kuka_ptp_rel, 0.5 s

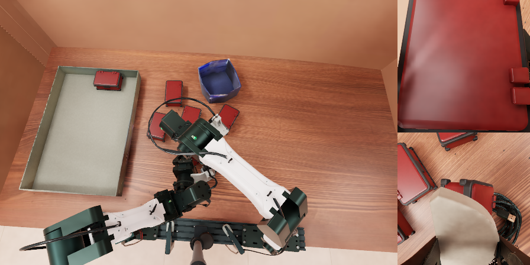R joints 52 109 105 -80 18 96, 279 15 188, 29 -12 -95, -69 -71 -13, 45. L joints -63 80 23 14 -55 39, 254 62 108, 92 1 -38, -37 -25 -90, 72. Camera 74 20 893, 33 1 -94, 7 -100 1

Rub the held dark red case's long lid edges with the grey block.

R: PTP_REL {A1 -5.98, A2 -3.93, A3 2.89, A4 -3.55, A5 -0.38, A6 -0.05}
R: GRIP(0.0)
L: PTP_REL {A1 4.43, A2 -5.76, A3 3.65, A4 -13.17, A5 11.97, A6 -9.75}
L: GRIP(31.2)
